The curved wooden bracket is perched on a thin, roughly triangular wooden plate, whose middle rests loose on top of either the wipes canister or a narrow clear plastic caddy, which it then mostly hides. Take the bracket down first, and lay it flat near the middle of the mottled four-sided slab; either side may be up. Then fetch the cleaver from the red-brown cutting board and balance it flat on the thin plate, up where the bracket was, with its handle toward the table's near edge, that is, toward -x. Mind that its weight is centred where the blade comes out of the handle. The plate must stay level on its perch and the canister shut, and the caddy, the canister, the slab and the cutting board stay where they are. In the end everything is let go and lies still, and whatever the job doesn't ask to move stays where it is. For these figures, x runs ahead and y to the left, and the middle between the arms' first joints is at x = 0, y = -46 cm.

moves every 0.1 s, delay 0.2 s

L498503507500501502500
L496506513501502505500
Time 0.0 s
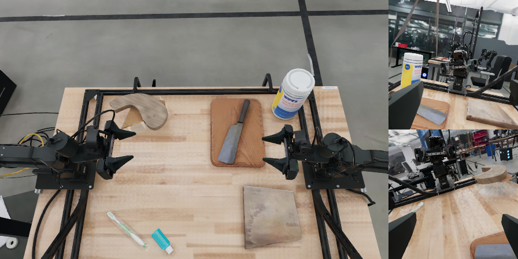C565 R552707329401504512512528595080 L452691327598481508505482402080

L494510522502503509500
L492512529502504511500
L491510528501503509500
L491511525501504509500
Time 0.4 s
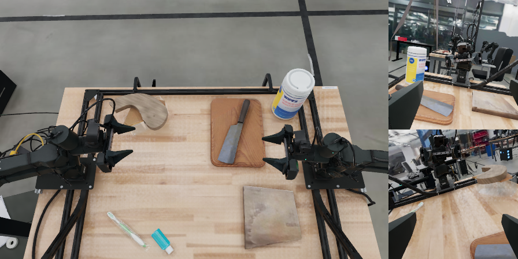C565 R552707329401504512512528595080 L450694334599489506504484401080

L491512530502503510500
L490513533503504511500
L491513532503505512500
L491514533503504512500
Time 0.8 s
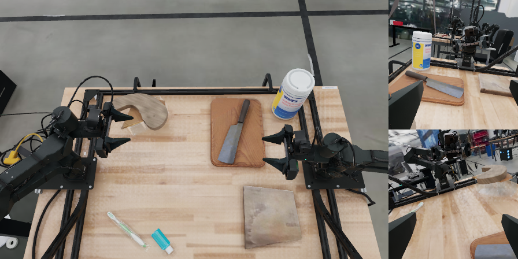C565 R552707329401504512512528595080 L445699347600504500501487401080

L490513532503504511500
L490513533503504511500
L490513533503504511500
L491514533503504511500
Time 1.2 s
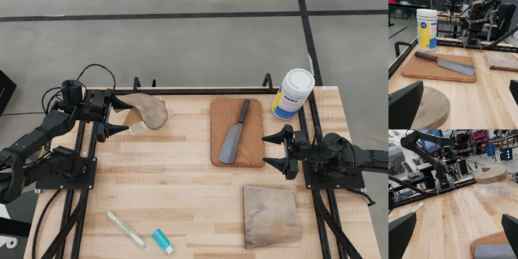C565 R552707329401504512512528595080 L442705361598521496498490401080

L490514533503504511500
L490514533504504512500
L490514532504504511500
L495508520503502507500
